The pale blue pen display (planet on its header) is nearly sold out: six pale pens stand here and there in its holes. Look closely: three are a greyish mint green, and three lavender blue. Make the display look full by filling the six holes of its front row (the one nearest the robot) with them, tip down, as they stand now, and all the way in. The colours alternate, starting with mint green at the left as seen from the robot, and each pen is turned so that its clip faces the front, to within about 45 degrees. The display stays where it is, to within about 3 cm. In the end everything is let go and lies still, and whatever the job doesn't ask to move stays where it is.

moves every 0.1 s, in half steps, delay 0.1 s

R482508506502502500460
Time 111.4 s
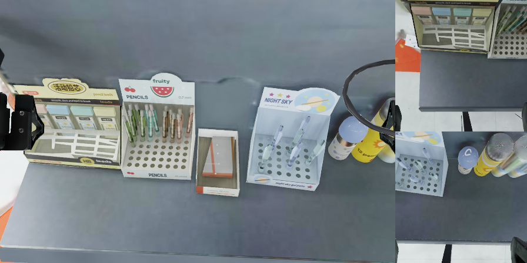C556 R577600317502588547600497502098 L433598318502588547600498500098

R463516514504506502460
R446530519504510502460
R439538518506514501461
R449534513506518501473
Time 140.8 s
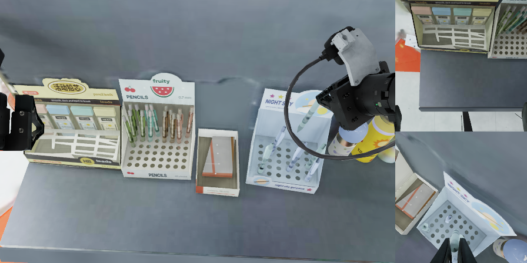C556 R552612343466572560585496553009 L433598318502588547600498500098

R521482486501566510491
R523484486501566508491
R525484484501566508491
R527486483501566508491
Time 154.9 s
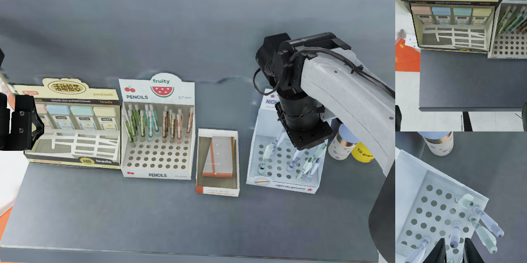C556 R555644341537593508528497404017 L433598318502588547600498500098

R500516500
R500510500
R500506500
hold
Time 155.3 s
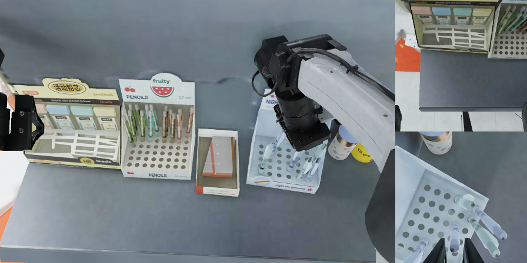C556 R555646341538593506528495404017 L433598318502588547600498500098

hold
hold
R500500500500500500482
R500500500500500500482
R500490498502500500492
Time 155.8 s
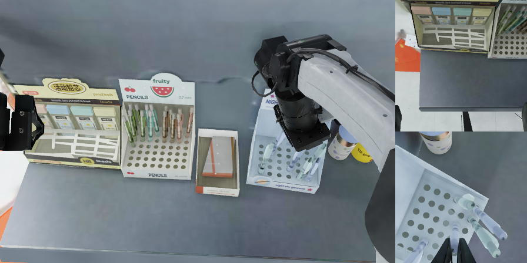C556 R555646341537593506528495404008 L433598318502588547600498500098

R500480498506500501492
R504468496508500503492
R505458493510502503492
R509442491515502505492
R511430487518502504492
R515422485520502504492
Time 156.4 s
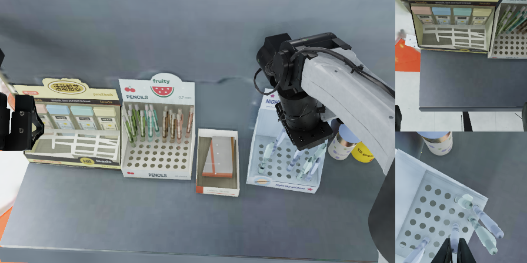C556 R555644341536593508527498404008 L433598318502588547600498500098

R516424480518502504492
R518432476514502503492
R518436476514502503492
R510452483512492499492
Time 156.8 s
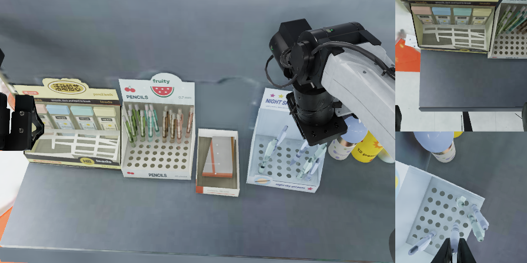C556 R557634340534593515526506404008 L433598318502588547600498500098

R503464488510484497492
R498476484509470491492
R496484482511460489492
R496482478513452485492
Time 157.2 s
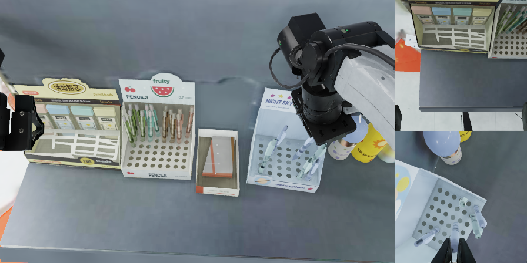C556 R557631339532592522533511406008 L433598318502588547600498500098

R492480479513448485492
R492482477512448483492
R492486477510448481492
R491490475510446479492
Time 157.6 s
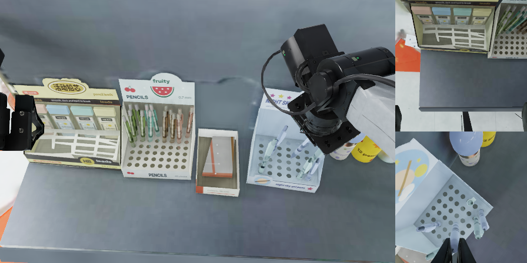C556 R556630338529588537555517418008 L433598318502588547600498500098

R492490477510446479492
R491492475510446479492
R491494475510446479492
R489496473508446479492
